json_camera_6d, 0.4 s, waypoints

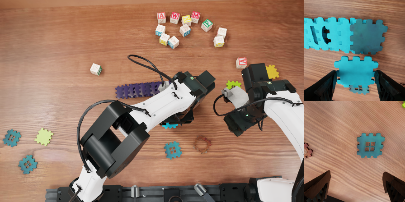R 285 66 827, 2 35 94, 84 -52 17, 79. L 60 62 854, -15 36 92, 98 -5 18, 52. Camera 887, -3 -31 -95
{"right": {"position": [0.285, 0.066, 0.827], "rotation": [-0.542, -0.784, 0.302, 0.840, -0.515, 0.169], "gripper": 0.079}, "left": {"position": [0.060, 0.062, 0.854], "rotation": [-0.111, -0.932, 0.345, 0.983, -0.052, 0.176], "gripper": 0.052}}

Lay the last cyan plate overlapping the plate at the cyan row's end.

{"right": {"position": [0.298, 0.064, 0.826], "rotation": [-0.562, -0.779, 0.279, 0.827, -0.540, 0.157], "gripper": 0.080}, "left": {"position": [0.071, 0.049, 0.857], "rotation": [-0.095, -0.944, 0.317, 0.985, -0.043, 0.166], "gripper": 0.048}}
